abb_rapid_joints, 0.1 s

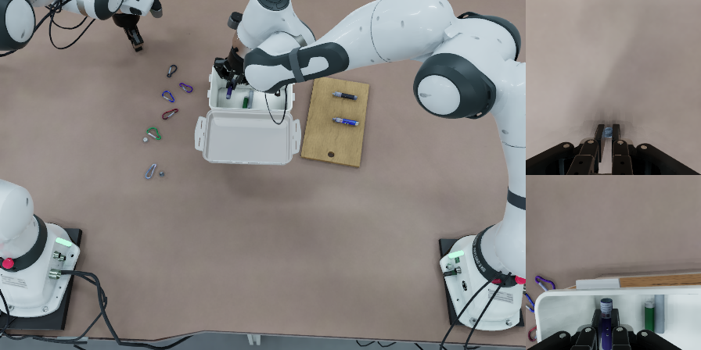R joints 37 47 17 -87 -5 149 57, 470 91 71, 6 30 -95, -9 -95 -30, 13. L joints -9 41 -5 -102 6 142 43, 639 389 13, -1 0 -100, -86 -51 0, 12. Camera -271 -11 1123, 41 1 -91, 3 -100 1
T_ROB_R: MoveAbsJ [36.7,47.2,17.1,-87.3,-5.1,148.5,56.7], vmax, fine, tool0;
T_ROB_R: g_MoveTo 12.9;
T_ROB_L: MoveAbsJ [-8.7,40.7,-5.0,-101.9,5.7,142.0,42.7], vmax, fine, tool0;
T_ROB_L: g_MoveTo 11.9;

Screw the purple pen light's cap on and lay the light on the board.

T_ROB_R: MoveAbsJ [31.0,42.8,22.1,-92.5,-4.9,148.7,45.8], vmax, fine, tool0;
T_ROB_R: g_MoveTo 0.3;
T_ROB_L: MoveAbsJ [-7.9,36.0,-6.8,-104.5,3.4,140.6,40.3], vmax, fine, tool0;
T_ROB_L: g_MoveTo 0.0;
